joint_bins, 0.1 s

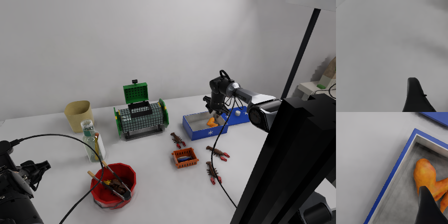R joints 7 129 -114 -13 61 70, 528 -275 83, 31 -19 -93, -82 -55 -16, 36. L joints 36 41 -40 -8 41 7, 203 418 246, 68 40 -61, 51 -86 0, 38. Camera -143 116 650, 78 -18 -60, -22 -98 0

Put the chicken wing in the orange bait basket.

128 128 128 128 128 128 94 128 128 128 128 128 128 98
